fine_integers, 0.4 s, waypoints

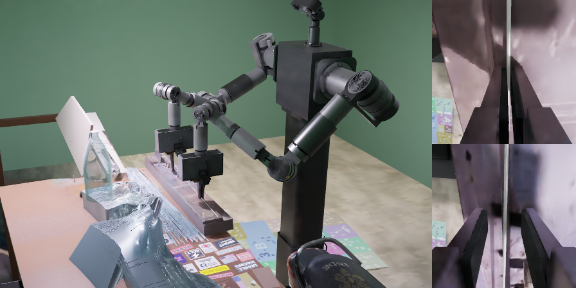R 532 -96 70, 0 0 -100, 100 6 0, 21. L 519 176 66, 0 -2 -100, 100 5 0, 2. Camera 1031 1739 857, -32 -88 -34, -94 34 0
53210,-9642,7036,-21486,-22857,-12,2055,51880,17649,6556,21555,22670,-139,182

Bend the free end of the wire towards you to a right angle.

53211,-9524,6356,-21533,-22855,-35,1932,51850,17640,6493,21570,22662,-152,0
